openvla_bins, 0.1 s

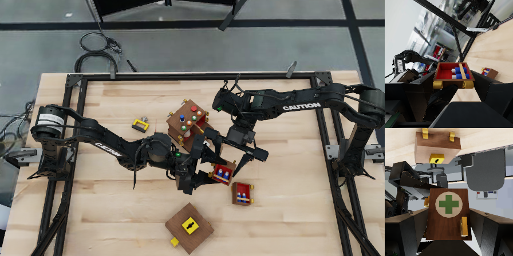R 92 115 882, -40 91 -10, 89 37 -25, 53. L 76 120 877, 97 22 -5, -15 78 61, 66. Camera 1022, -1 -42 -91

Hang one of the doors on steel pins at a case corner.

128 128 128 128 128 128 35 128 128 128 128 128 128 254
